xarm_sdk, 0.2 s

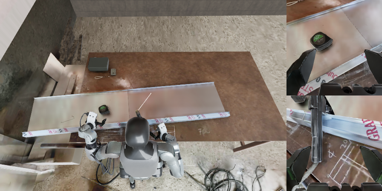R 183 -92 71, 57 64 -52, 57 -76 -31, 82. L 221 286 178, 76 -30 -57, -35 -94 2, 82. Camera -145 -18 1160, 49 1 -87, 3 -100 1
right.set_servo_cartesian([182.9, -91.9, 70.8, -149.3, -52.6, 11.4])
right.set_gripper_position(850)
left.set_servo_cartesian([221.5, 286.2, 178.4, 177.7, -54.9, -18.5])
left.set_gripper_position(850)

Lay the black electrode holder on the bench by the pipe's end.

right.set_servo_cartesian([173.5, -46.9, 76.9, -139.2, -53.4, 4.7])
